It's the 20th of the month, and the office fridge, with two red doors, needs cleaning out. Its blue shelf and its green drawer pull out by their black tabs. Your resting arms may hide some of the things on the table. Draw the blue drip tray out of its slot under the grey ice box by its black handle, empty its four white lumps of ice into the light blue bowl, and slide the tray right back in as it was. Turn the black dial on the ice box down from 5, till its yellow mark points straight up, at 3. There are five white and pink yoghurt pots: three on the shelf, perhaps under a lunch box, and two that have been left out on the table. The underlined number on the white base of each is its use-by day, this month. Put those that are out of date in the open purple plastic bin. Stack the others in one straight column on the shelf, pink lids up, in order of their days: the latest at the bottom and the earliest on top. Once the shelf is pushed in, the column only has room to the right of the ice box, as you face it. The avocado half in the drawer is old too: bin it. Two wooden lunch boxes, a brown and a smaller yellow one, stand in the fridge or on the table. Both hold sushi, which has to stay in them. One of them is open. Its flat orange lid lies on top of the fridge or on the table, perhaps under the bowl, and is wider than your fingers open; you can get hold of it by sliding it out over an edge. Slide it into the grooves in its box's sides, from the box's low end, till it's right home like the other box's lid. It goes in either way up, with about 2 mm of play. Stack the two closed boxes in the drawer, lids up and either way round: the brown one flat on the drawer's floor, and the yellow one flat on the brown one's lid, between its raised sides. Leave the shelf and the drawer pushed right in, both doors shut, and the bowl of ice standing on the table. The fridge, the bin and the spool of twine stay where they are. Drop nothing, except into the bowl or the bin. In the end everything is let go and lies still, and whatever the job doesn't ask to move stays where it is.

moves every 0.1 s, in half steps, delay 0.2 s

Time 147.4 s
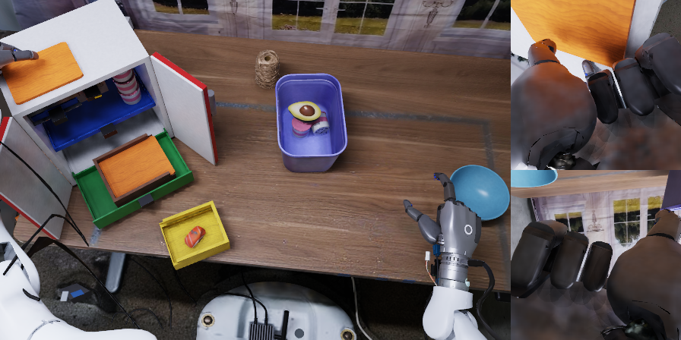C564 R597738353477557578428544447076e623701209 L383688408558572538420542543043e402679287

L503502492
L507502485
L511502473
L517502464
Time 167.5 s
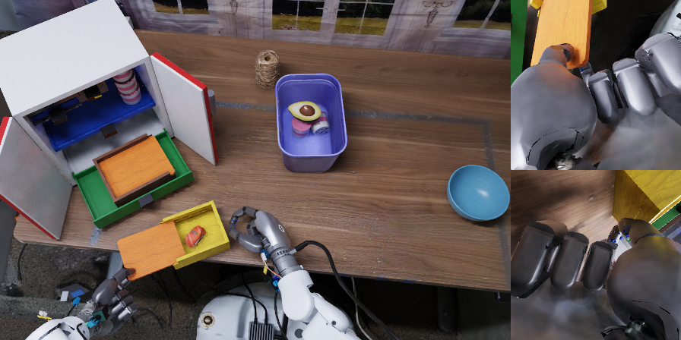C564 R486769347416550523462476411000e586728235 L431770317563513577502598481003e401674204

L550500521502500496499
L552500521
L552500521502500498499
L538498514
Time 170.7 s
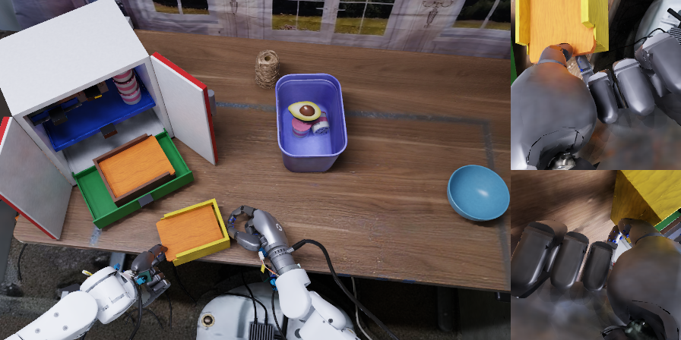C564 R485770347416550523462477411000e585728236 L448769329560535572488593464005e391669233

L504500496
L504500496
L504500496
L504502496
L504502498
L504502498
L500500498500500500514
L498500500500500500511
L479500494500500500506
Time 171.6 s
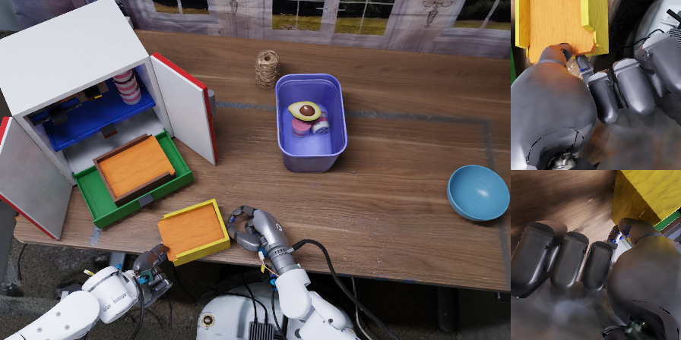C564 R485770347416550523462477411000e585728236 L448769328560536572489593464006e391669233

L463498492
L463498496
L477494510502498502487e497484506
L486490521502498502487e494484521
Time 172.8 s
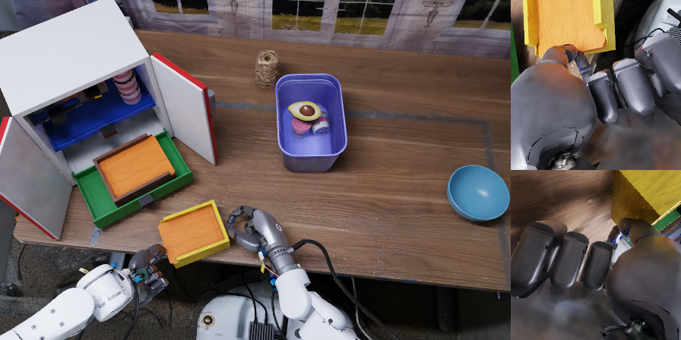C564 R485770347416550522462476411000e585728236 L447768329560536572489592464000e390667235

L498500504
L496500502
L496500502
L496500502
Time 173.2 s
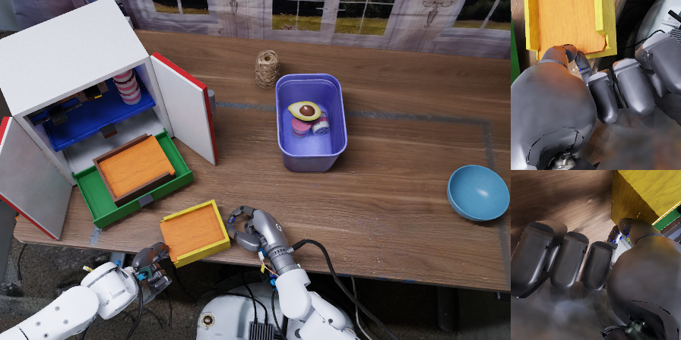C564 R485770347416550523462476411000e586728235 L448768330560535572489593464000e390667235

L496500502
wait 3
R519478506 L498494500
R535456513 L498490498
R559462512499504494514 L485480489
R571480505499506488506 L468474483502504500500
R570492499499506486500 L460474484
R570494499499508486500 L472474481507508505514
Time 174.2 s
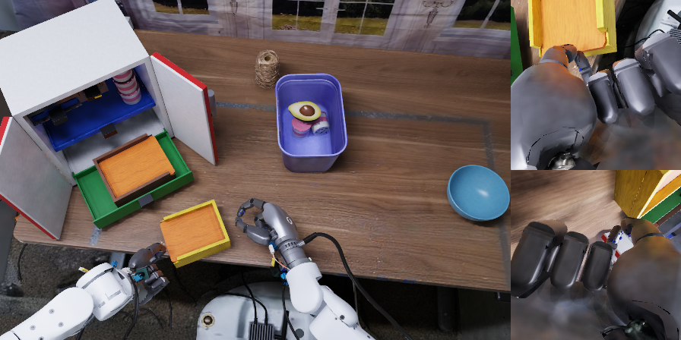C564 R495763350419553524459478411006e591727234 L445765328560535571488593464000e390666231

R572496499499508486506 L483474474511514509505e502464462
R574496499498508484506 L495474466511516509500e502460462
R550498499499506490500 L497484474505510506500
R548496499499506492500 L499484474505512506506
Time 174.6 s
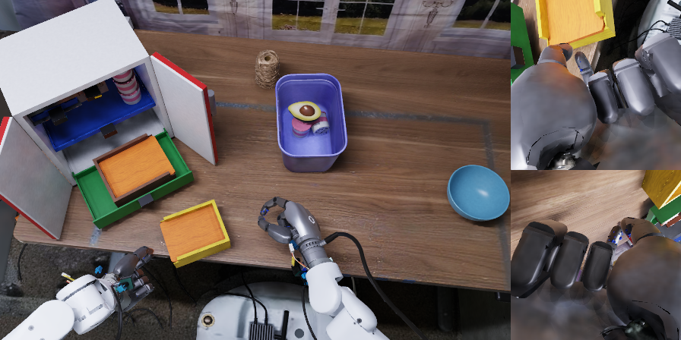C564 R509762350426561528452481414004e597724231 L440760323564534569481594471001e391662221

R562500498497506488500 L499478472511516509506
R576498499496508484500 L496476464511518511505
R550496499499506490500 L502484476507512505500
R548496499499506490506 L500484476507512505505
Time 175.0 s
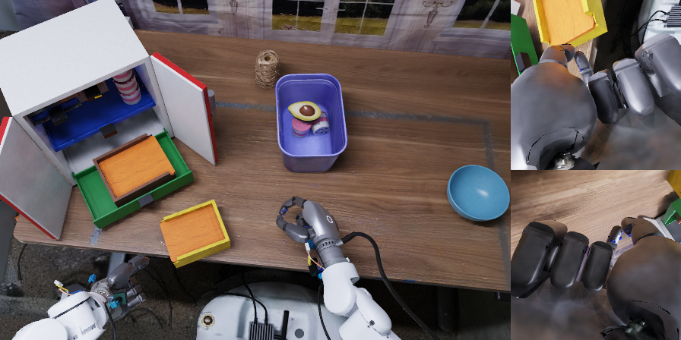C564 R521761350432567530447484417004e602722229 L439756318569534564472594479001e393657214

R562500498499506486506 L499478470511516509500
R576496501498508484500 L496478462511518509500
R550498499499506490500 L502486476507512505500
R548498499499506490500 L500486478507510505500
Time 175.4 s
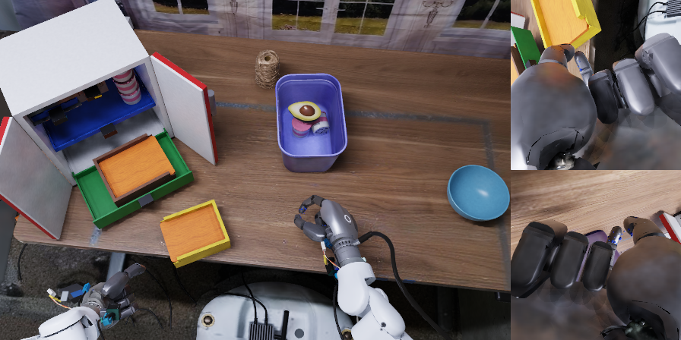C564 R532761350439573533442488419009e607720228 L439752312573534559465593489002e396652207

R562500498499506488500 L501480474511516509500
R576496501498508484500 L497480466511518511500
R550498499499506490500 L500486478505510506500
R548496499499506490506 L502490482505510506505e521496468
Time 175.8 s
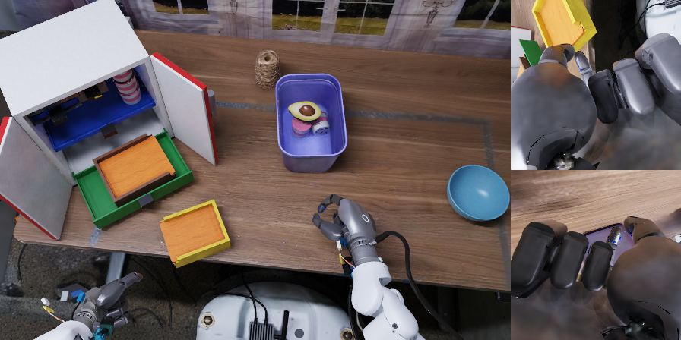C564 R544760351447577535438493422009e611717226 L438749307577535553459591500002e399648200

R562498498499506488506 L506486479511514511505e528498459
R576496501498508484500 L506484477511514511500
R550500499497506490500 L508490483507510505500
R548498499499506490500 L507494485507510507500e520500476
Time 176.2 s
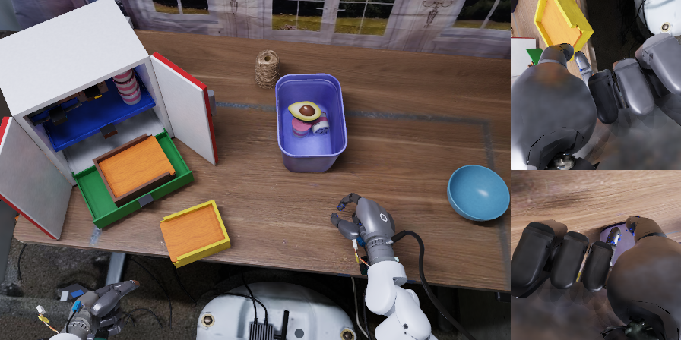C564 R556759351455581537434497425013e615714226 L438747303579537549453588509003e403645194

R562498498499506488500 L509494485509514511500e525504469
R576496499498508484500 L511492485511514511500
R550498499497506490500 L509494489507508507500
R548498499499506490506 L511498489505508508500
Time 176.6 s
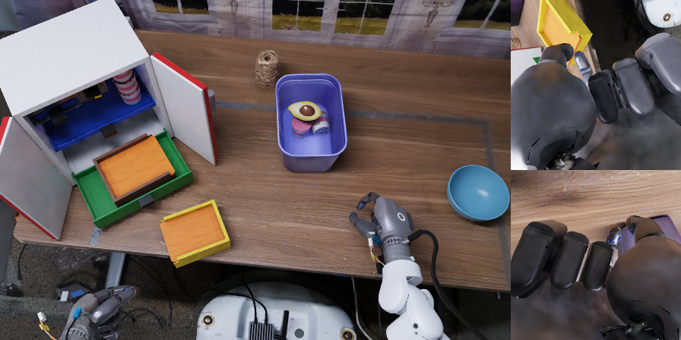C564 R567758351464585538430502428013e619711225 L439745301580541544447583519003e407644189

R562498498499506486506 L511498491509512513500e520508480
R576496499498508484500 L513498489509514513500e524510476
R548496499499506490500 L512498495507508505500
R548498499499506490500 L514500499507508507500
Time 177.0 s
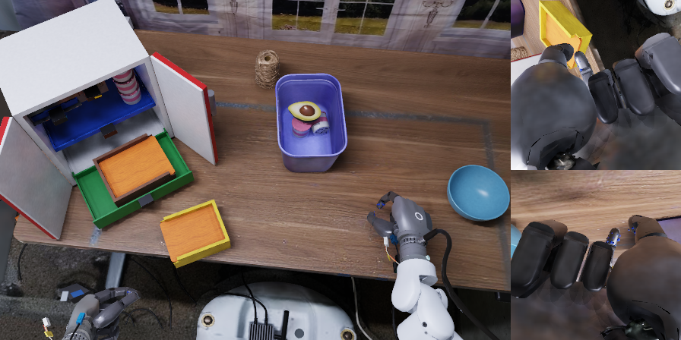C564 R579758352472588539428508431018e622707225 L440745298579546540442577527003e410644187

R562498498497506488500 L516504498510512515500
R578496500496508484500 L520506498512512515500
R552500499499506488500 L516504498507508507500e511514489
R550500499499506490507 L514508499505506510505e511520489
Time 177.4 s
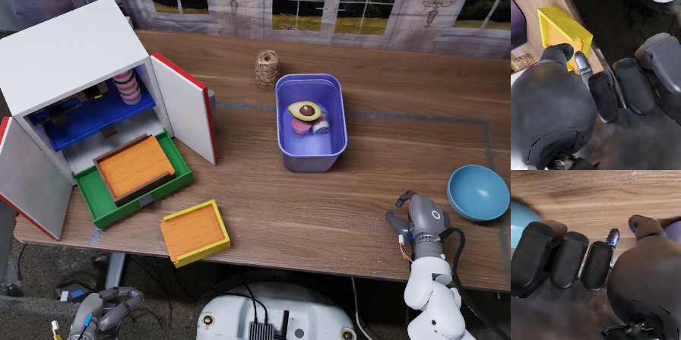C564 R590756352481590539426512434018e625704224 L443746298578550538438569537003e411646185

R564500498497508488507 L517508504510508515505
R580498500498510484500 L527510505512512515500
R552500499499506488500 L519508504507508509500
R554502499497506488500 L517512504505506510500
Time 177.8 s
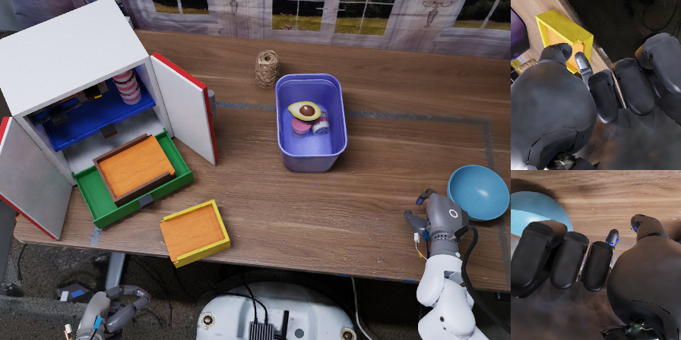C564 R601756352490591539424518438024e628701225 L446747299575556536434560545007e412649185

R566500500497506486500 L521516508510508517500
R580496500498508484500 L527518511510510517500
R552500497499506490500e501496494 L520514504505506510500
R552500499499506490507e500498496 L519510508507508509500
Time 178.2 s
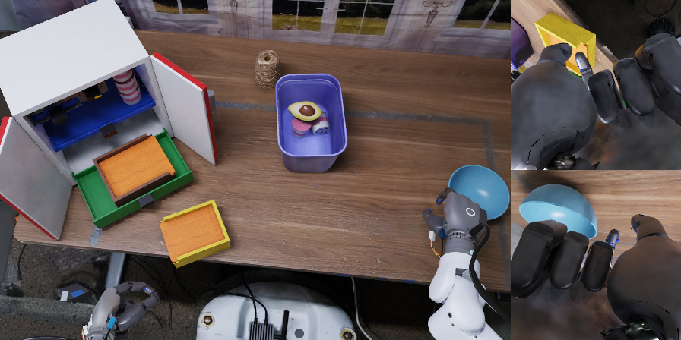C564 R613755353499592538423524441024e630698225 L449750300570561536430550551007e410654187

R562502498497508488507 L521514510508510515500
R578498498496510484500 L525518514510510519500
R552498499499506490500 L519512508505506512500
R522498500 L523514512505510514505
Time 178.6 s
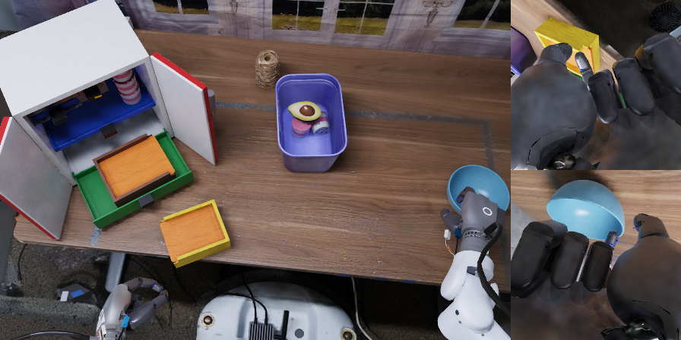C564 R625755352509592537422530444030e631697224 L453753303565567536429539558007e407659190

R504502500 L528516521512516525505
L535516529513518527500
L535518529509518527500
L533512533509520527500
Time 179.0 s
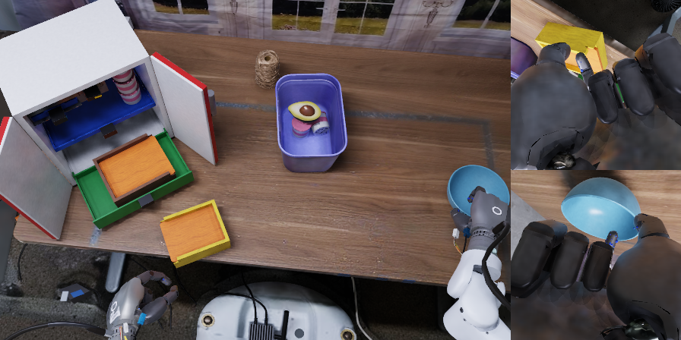C564 R627755353510592537422531445030e631696225 L457756306558574534430524567011e404667197

Re491510495 L534506537509522527500e485546548
Re491512493 L530500541507522527505e483540554
R500504496 L529496545505522526505
L525492546502522524500
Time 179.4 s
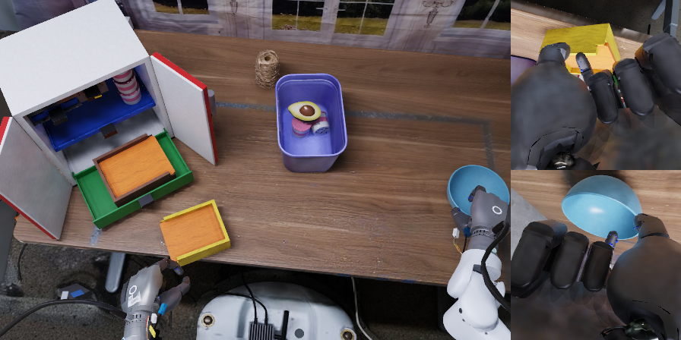C564 R627754353511592537422531445030e631696224 L463758313546584531437506577013e400675207

L520492540502518522500
L515490535502514518500
L512492519501508508500
L510494515501508508500
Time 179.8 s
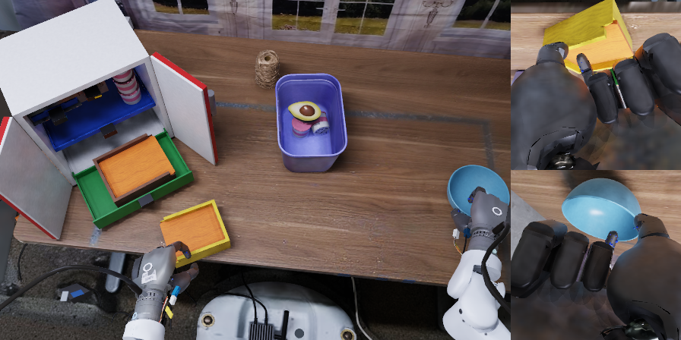C564 R628754353511592537422531445030e631697224 L466758321535590526447496585015e397680219

L508498515501508510500
Re491512495 L508494519501508508500
Re491512495 L510496515501508508500
R502504498 L508494515501508508500
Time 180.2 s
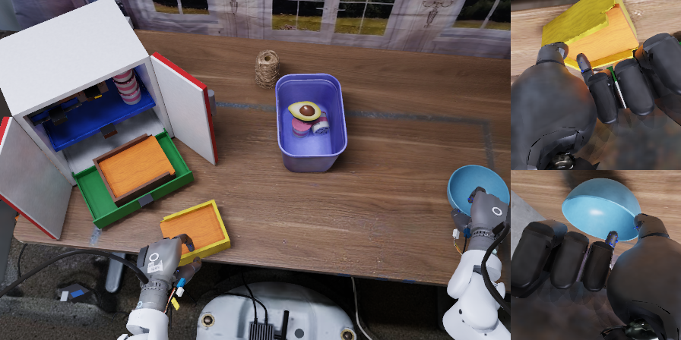C564 R627754353511592538423532445030e630697223 L467757324531592524452493587015e395681226

L509496513501508508500
L505496512501506508500
L505496506
L504496504
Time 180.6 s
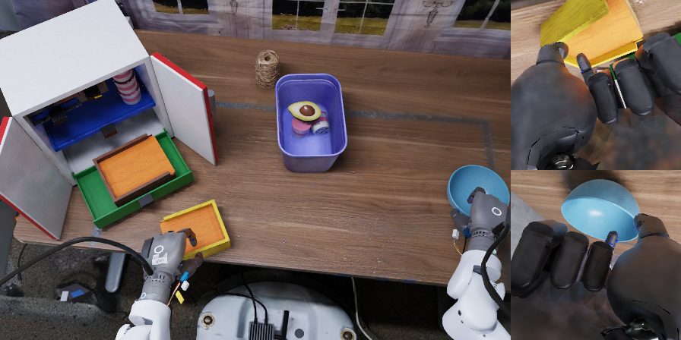C564 R628755352511592537422531445030e630698223 L468757326527593523457490590015e394681231

hold
hold
hold
hold
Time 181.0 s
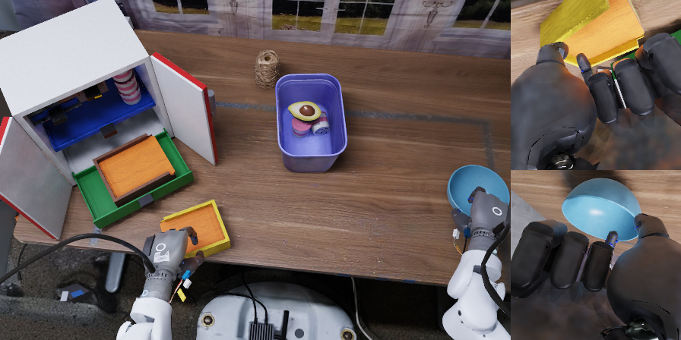C564 R628755353511592537422531445030e629698223 L469757327527593523457490590015e394682233

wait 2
L507528505
L511552509
L511560507
L506536503
L504518502
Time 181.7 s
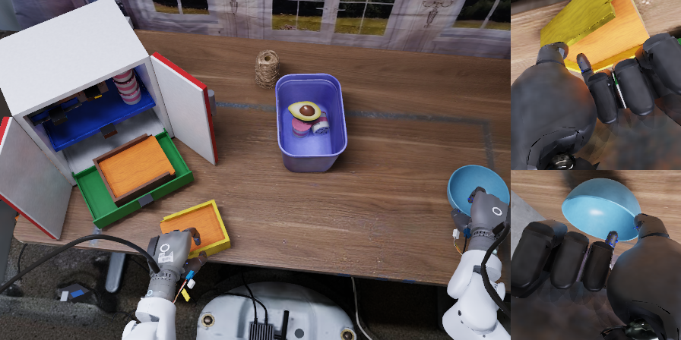C564 R628755353511592537422531445030e629698223 L470764328527594523457490590015e396686234

L504510504
L504510502500500498484
L502510500500500498484
L500506500
